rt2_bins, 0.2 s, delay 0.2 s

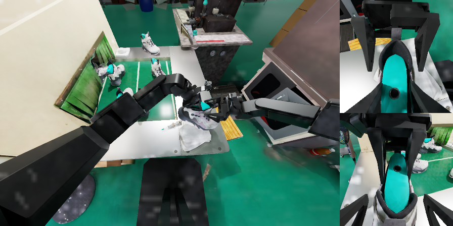R 480 -162 210, 18 97 -18, 98 -18 1, 79. L 485 -124 223, -16 -71 -69, -98 18 4, 35. Base. Camera 219 25 616, 49 0 -87, 0 -100 0

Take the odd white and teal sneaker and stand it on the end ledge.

0 123 120 131 131 130 131 19 127 127 133 125 126 127 220 128 128 128
